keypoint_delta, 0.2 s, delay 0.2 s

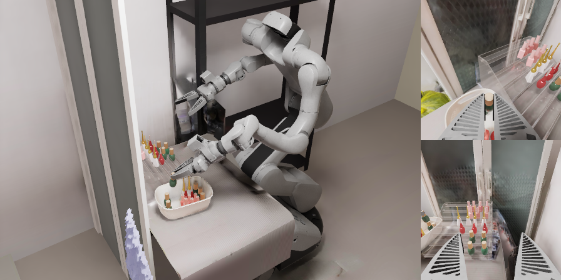R -131 1049 1809, -79 35 -51, -53 2 85, 119. L -145 1109 1370, -77 63 10, 12 -1 99, 16. Camera 1272, 0 56 83, 100 0 0

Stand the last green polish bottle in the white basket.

L493503476510514481513513512
